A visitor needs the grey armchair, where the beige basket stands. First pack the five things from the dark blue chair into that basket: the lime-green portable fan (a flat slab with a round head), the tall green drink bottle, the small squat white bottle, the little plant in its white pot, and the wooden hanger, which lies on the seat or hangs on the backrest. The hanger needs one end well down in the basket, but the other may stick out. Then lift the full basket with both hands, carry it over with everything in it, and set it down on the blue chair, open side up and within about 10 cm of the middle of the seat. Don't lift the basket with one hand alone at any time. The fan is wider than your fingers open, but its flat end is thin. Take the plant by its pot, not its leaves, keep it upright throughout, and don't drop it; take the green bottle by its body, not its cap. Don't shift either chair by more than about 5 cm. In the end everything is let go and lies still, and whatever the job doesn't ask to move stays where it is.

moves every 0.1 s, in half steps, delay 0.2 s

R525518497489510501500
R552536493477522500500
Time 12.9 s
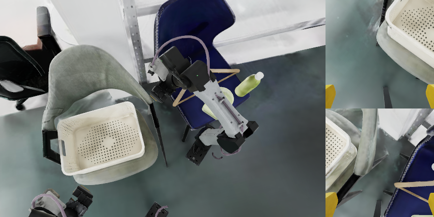C572 R499689338457587526557504582094 L424690227466590528564500577094

R582560494464534500500
R595570497459538503500
R606580496453548508492
R609586492452554512492
R605584484455562518480
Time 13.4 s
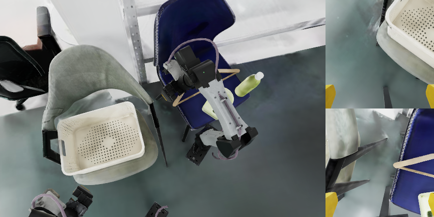C572 R516701339466593517575516564092 L424690227466590528564500577094

R602578479460566521484
R598574481470570525478
R595572487480572525485
R594572486488574524487
R590572480490574522493
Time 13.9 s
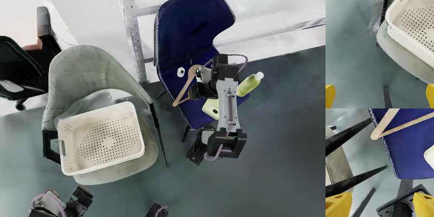C572 R543722336464593505593535507060 L424690227466590528564500577094

R586566469498574519500
R584562465505572517500
R579558459511572512500
R576554456515570507500
R560564464512562507500
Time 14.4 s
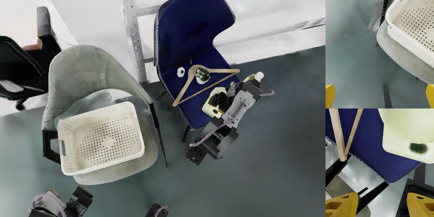C572 R565738329462590521575544450050 L424690227466590528564500577094

R547576474511554509500
R518574494508530509500
R495564509507512508500
R487534513505502507500
R487512510505502507500
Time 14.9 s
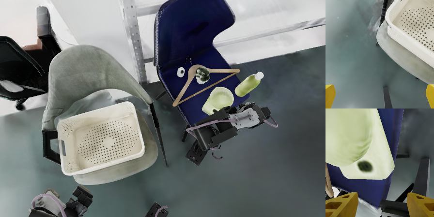C572 R578754322473588538550547427050 L424690227466590528564500577094

R491500511506500505500
R493500512506500502500
R494498511506498502500
R494498511505498504500
R494496511506498502500
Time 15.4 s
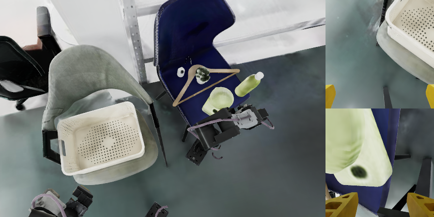C572 R577758322473588539548547426050 L424690227466590528564500577094

R494496511506498502500
R494496511506498502500
R494496511506498502500
R494496511506498502500
R495498509
R498498506
hold
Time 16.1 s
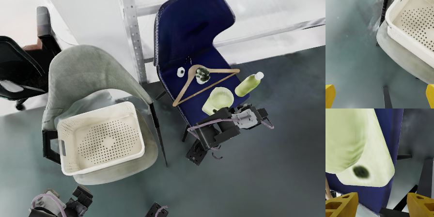C572 R576757323472587540548549427050 L424690227466590528564500577094

hold
hold
R497520507502496501500
R494540513
R488552508501496506500
R486554502499498507500
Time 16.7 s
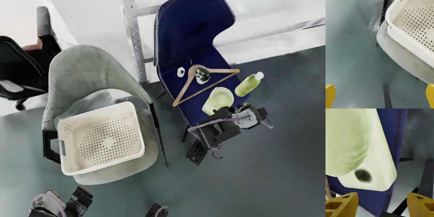C572 R577759325473587541549550429050 L424690227466590528564500577094

R490546500
R491538498
R499526494497498500500
R506520487494494498500
R516516480499488502500
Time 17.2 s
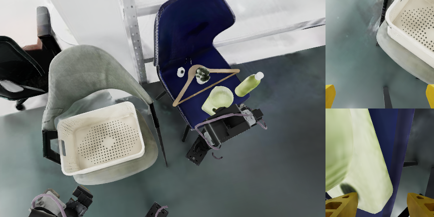C572 R576767328470584546548554431050 L424690227466590528564500577094

R527516476505482507500
R544518471517466514507
R557522464527454517507
R560522466534446515500
R561520472541444510500
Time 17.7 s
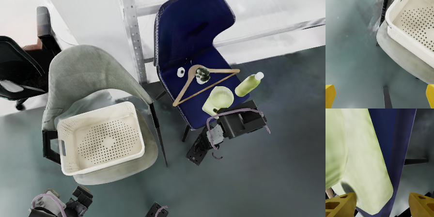C572 R577767327455574550542567439055 L424690227466590528564500577094

R541508481546454514500
R522496489546466522500
R497494500547474530500
R483498515546480535500
R485502519542490531500
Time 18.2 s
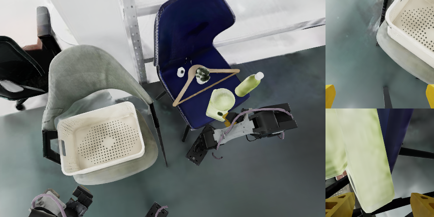C572 R582767324426545549532589467057 L424690227466590528564500577094

R488502518536496526500
R497502513525498510500
R504504508518500499500
R507500503511500496500
R504500501507498498500
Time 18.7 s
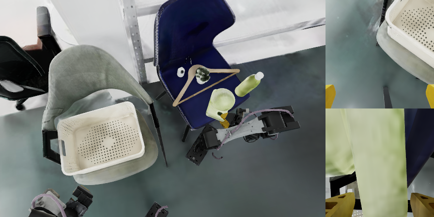C572 R578766326416517552511598486057 L424690227466590528564500577094

R504500498
R504502498
R504502498
hold
hold
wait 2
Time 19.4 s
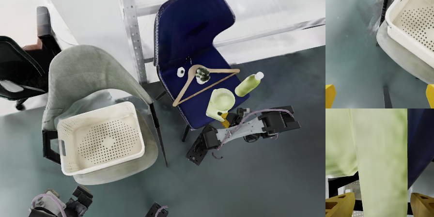C572 R578766327417517553512599488057 L424690227466590528564500577094

hold
hold
hold
hold
R502500504500490500500
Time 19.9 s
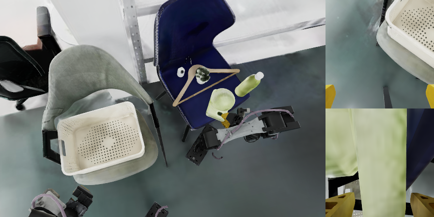C572 R579766327417516553512599490057 L424690227466590528564500577094

R505500509502482501500
R505502509501484498460
R500504503501492498460
R498500499500498500462
R498500499500500500462
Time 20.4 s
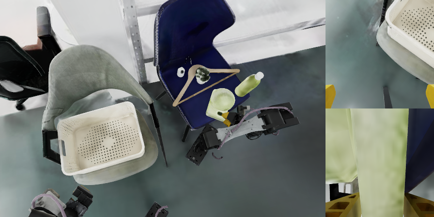C572 R579766328413515547513599491038 L424690227466590528564500577094

R500500497500500500462
R494464498500500503490
R488428498
R483418492490500484490
R486426486479498460490
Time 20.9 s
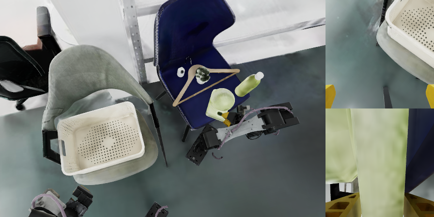C572 R579764328412514546511599491038 L424690227466590528564500577094

R485444480465498444490
R479454478458500443490
R474462474453502444490
R474466472450504441490
R473466473453502437490
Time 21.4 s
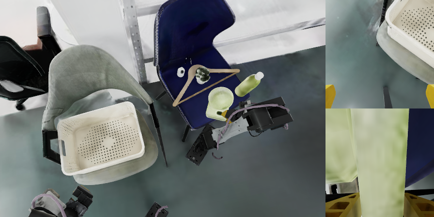C572 R576753325421548539544588479038 L424690227466590528564500577094

R473464473456502434490
R458446482469490434490
R446432490479482437490
R426414515509462451490
R422404540535448466490
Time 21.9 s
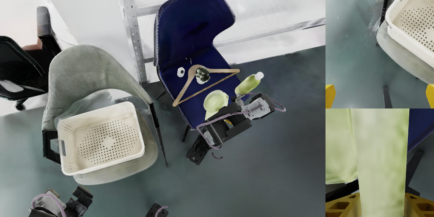C572 R570744320454587514582549470038 L424690227466590528564500577094

R426402556551442485490
R427406562558440498490
R416406560558436511490
R404400559560430518490
R383388560561424526490
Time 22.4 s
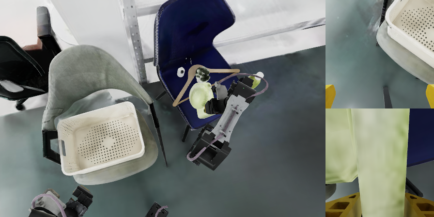C572 R555728325466593514594532515038 L424690227466590528564500577094

R365378556559420535490
R350366543551430541490
R344358528546440545490
R335364504528448545490
R332370483513452544490
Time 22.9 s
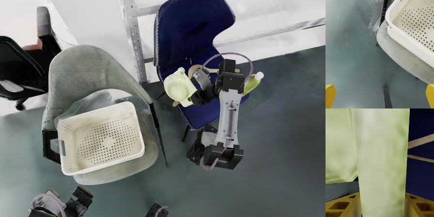C572 R532709335448584517566527570038 L424690227466590528564500577094

R331398459491454534490
R333422446478456524490
R341452442494446513490
R353470446517438511490
R380480452534436512490
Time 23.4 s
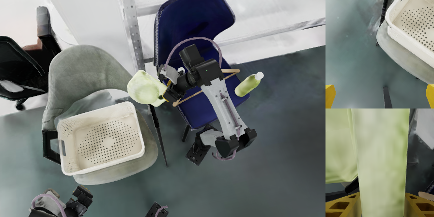C572 R498693329435576493527531591038 L424690227466590528564500577094

R400484458544438512490
R414484467553438514490
R421484470556436517490
R426486474559436516490
R429488476560436518490
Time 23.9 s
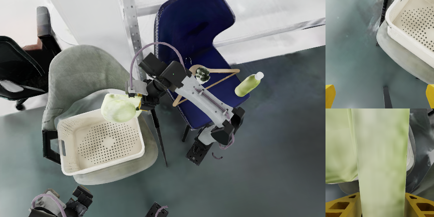C572 R475696319442579481483512598038 L424690227466590528564500577094

R428488478560434518490
R428490478560434518490
R425494478560434515490
R426498477560432515490
R426516477556432507490
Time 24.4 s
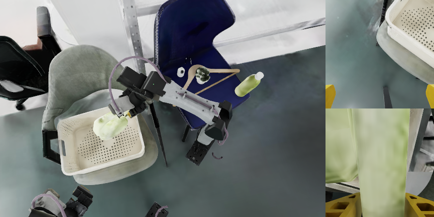C572 R461702313448584486442478579038 L424690227466590528564500577094

R426532477554432500490
R451560481534448484490
R478578490517464470490
R495568496504482473490
R493548499499492482490
